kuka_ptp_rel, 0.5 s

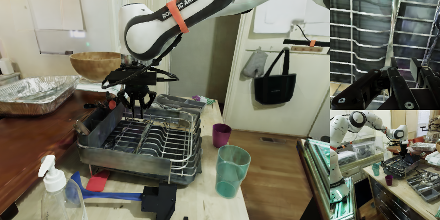R joints 28 43 -24 -81 17 120 69, 712 125 159, -1 -1 -100, 93 37 -1, 23. Camera 385 621 465, 37 -82 -44, -91 -42 3

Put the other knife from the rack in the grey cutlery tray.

PTP_REL {A1 1.04, A2 1.86, A3 0.22, A4 -2.73, A5 1.06, A6 4.19, A7 0.01}
GRIP(22.4)
